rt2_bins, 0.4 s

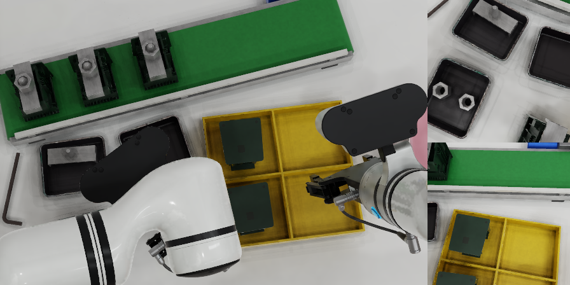R 291 -152 137, 32 4 -95, 13 -99 0, 61. L 277 51 84, 12 7 -99, 42 -91 -1, 9. Camera 166 35 950, 23 -5 -97, -22 -97 0

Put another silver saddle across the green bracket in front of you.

0 128 128 128 128 128 128 0 128 128 126 127 127 128 123
